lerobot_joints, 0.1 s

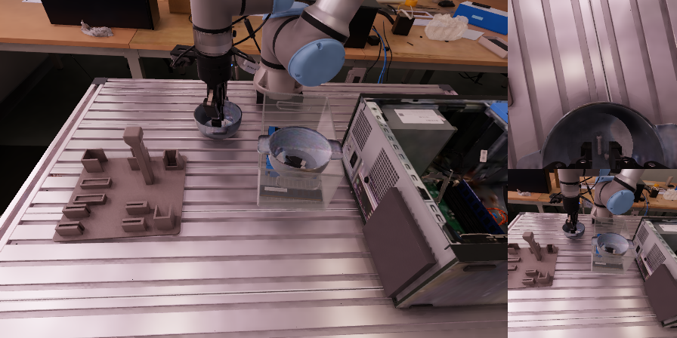R joints 17 -115 155 -130 -92 -152, 186 -172 42, 0 0 -100, -98 20 0, 22. Camera 760 -126 466, -68 6 -73, 4 100 5
{"j1.pos": 17.4, "j2.pos": -115.0, "j3.pos": 155.1, "j4.pos": -130.4, "j5.pos": -91.7, "j6.pos": -151.9, "grip.pos": 26}

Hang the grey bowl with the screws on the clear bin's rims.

{"j1.pos": 17.8, "j2.pos": -120.9, "j3.pos": 149.5, "j4.pos": -118.7, "j5.pos": -91.7, "j6.pos": -148.6, "grip.pos": 25}
